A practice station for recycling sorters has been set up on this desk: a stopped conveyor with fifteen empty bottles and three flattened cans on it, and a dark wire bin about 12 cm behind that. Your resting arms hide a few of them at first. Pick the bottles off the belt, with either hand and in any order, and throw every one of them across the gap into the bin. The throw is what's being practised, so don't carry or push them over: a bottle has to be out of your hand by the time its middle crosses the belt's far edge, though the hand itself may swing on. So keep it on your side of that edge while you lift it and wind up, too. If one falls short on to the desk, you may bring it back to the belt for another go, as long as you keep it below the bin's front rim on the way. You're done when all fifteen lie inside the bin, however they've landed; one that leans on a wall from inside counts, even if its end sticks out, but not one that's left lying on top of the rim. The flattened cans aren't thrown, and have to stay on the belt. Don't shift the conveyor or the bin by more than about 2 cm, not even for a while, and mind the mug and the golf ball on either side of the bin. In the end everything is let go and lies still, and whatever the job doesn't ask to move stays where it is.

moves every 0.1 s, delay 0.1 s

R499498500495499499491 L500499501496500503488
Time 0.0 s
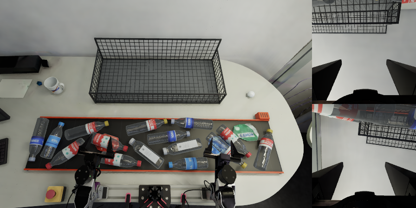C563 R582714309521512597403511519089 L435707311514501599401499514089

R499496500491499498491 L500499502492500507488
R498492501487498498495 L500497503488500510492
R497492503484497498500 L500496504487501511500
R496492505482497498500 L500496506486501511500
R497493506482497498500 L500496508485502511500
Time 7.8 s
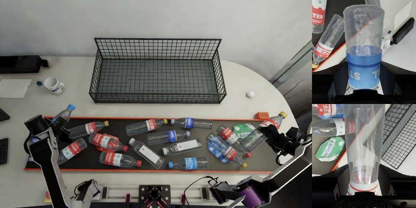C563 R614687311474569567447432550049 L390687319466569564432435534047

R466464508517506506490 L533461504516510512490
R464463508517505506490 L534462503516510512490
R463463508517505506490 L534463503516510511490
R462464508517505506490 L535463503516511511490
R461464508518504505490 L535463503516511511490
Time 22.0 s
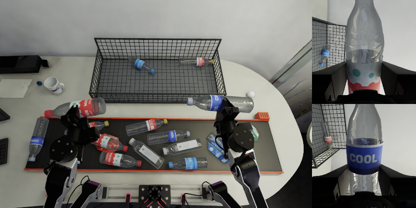C563 R563646328503505600501400505049 L431644321491503600491400502051

R503470492520500500490 L522475508518506506490
R503474493519500500490 L518479507517506506490
R501478494519499499490 L516482506517506506490
R501482494520499499519 L513485506519504503519
R502486495521500500519 L510488505520501501519
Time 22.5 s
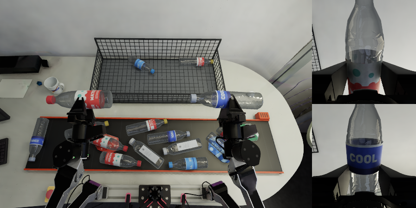C563 R563632325501471596500404471050 L439631324500470595499405470053

R502494498512501500516 L507498505511501501515
L505505504
L502502501
L501499499
L502499499
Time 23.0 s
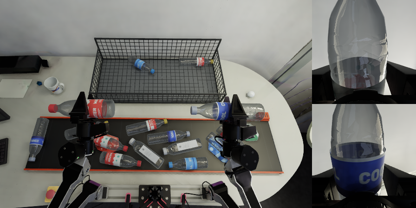C563 R564631324502461592500408461066 L440630325501461592500408461068

L502499499
hold
hold
hold
R500503500492500500460 L501503500492500500460
R499506500484500500460 L502506501485500500460
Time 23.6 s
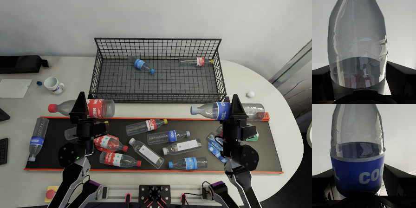C563 R564633325501466594499406466053 L441632326501465594501406465055

R499502498482499501460 L502502498483500499460
R498497496483499502460 L501498497483500499460
R498499498482500502460 L502500498482500500460
R497501499482499501460 L502501500482499500460
R496501500482499501490 L502501500483500500490
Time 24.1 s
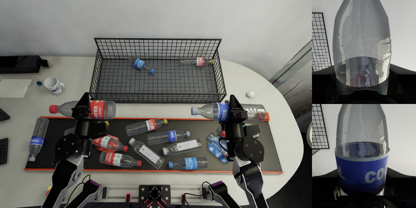C563 R564636324503498600500400498048 L442636325501497600500400497051

R497501500481500501490 L503502500482500500490
R496501501481500501490 L502502500482500500490
R497501501482500501490 L503501501482500500490
R497502501482499500490 L503502501482500500490
R496503501481499501490 L503502502482500501490
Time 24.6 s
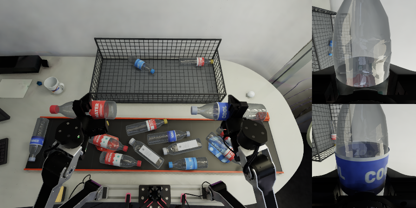C563 R563639324502531595500405531048 L443639325501529596501404529051

R496503502481500501490 L502502502482499501490
R497503503481500501490 L502502502482499500490
R497503503483500501490 L502503503482499500490
R498502504485500501490 L502503503482499500490
R498504517487500501490 L502504517485499500490
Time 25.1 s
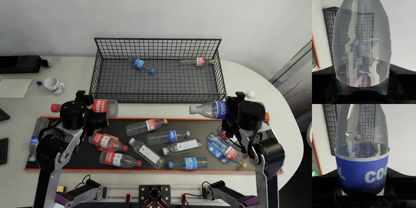C563 R562642323501559581500419559048 L444642324501559581501419559051

R499505531489500501490 L501504531489499500490
R500492548502501500519 L500491548503499500519
R500478558514501500519 L500476557515499500519
R500468559520500500517 L499467558521499500516
R501467556521500500500 L499466556521499500500
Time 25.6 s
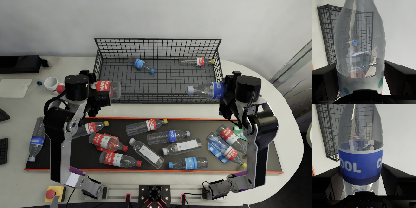C563 R562635344501552586500414552066 L445635345501551586501414551068

R497485534511497496514 L495485534511498499512
R494507513499494492514 L491504513501497498512
R490519499493491489508 L483514497496494497507
R488520496493490487500 L479515492496492496500
R487522495493489486500 L475518490495492495500
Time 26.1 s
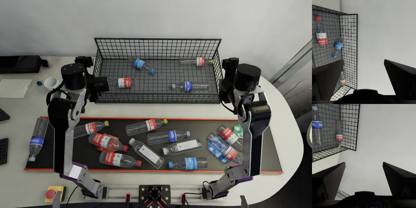C563 R561635352500547588483413546080 L440634353497545589494411545080

R485522494493488486500 L474521491495492495500
R486522492493487487500 L473522491494491495500
R486521492493487487500 L474523491494490495500
R487522491494487487500 L474522491494491495500
R486522491494487487500 L475522491494491495500
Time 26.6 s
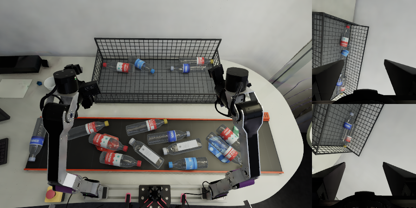C563 R556645350496557582452427549080 L429645349489554584480417551080

R487523489493486487500 L474522491494491495500
R487522489494486488500 L475522491494491495500
R487523488494486488500 L474522491494490494500
R487523487494485488500 L474522491495491494500
R488522487494485488500 L474522491495491495500
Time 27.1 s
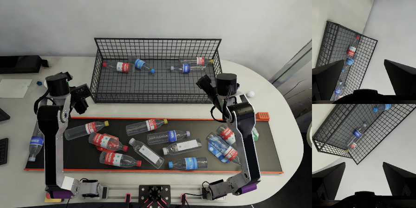C563 R551656346492566574426446540080 L417655346483563576464424555080

R489522487494486488500 L474522491494490495500
R489523486494485489500 L475522491494491495500
R489524485494484489500 L474523491494491495500
R490524484494484489500 L474523491494490494500
R490523484494485489500 L475523491494490494500
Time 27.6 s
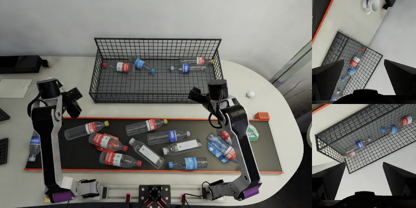C563 R547667341489574566409467523080 L405665343478571567449433554080

R490523484495484489500 L475523491494491495500
R491524483495484489500 L475524491493491495500
R492524482494484490500 L475524492493491494500
R492523482495483490500 L475525492493491494500
R492523481495483491500 L474526492493490494500
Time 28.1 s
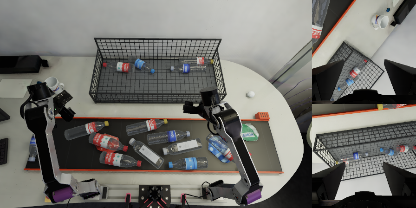C563 R544678334488582556401487499080 L394675339476578558436442552080

R492523480494483491500 L475526492493490494500
R493522480495483491500 L475525492493491494500
R494523480495483491500 L475525491493491494500
R495523479495483492500 L475525491493490494500
R495523479494483492500 L475526492493491494500
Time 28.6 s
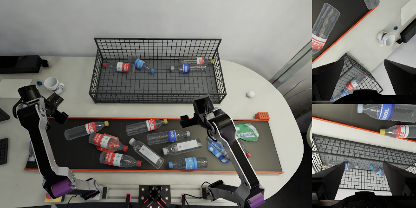C563 R542689326488588546404502470080 L382685335475585546424453546080

R496523479495482492500 L475526492493491493500
R496523478495482492500 L475526491493491493500
R497523477495482493500 L475525492493491494500
R497522477495482493500 L476524492493490494500
R498522477494482493500 L475524492493490494500
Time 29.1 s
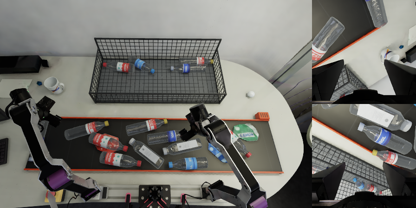C563 R542700317489593535419512443080 L371697332479592534414466538080

R498522477494482493500 L475523492494491494500
R500522476494482494500 L474523492494491494500
R500522475494482494500 L475523492494491494500
R501521475495482494500 L475523492494491494500
R501522475495481494500 L475524492493491494500
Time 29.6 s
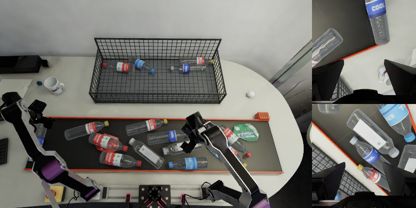C563 R542710307491597524443514419080 L359707328483596522407478528080

R502521475494481495500 L475524493493490494500
R503521475494482495500 L475524493494490494500
R504521475494482495500 L474523492494491494500
R504521474494481496500 L474523491494491494500
R505520474494482496500 L475523492494491495500
